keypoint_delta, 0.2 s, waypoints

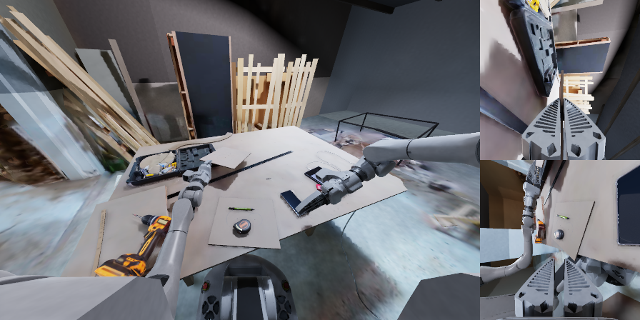R 240 466 342, -83 50 -25, 48 86 14, 23. L -194 481 716, 5 13 99, 6 -99 13, 6. Base. Camera 612, 0 55 84, 100 1 0

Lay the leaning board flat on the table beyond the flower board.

R500500500498496499502504500 L501497500499505500500492502 B500500500
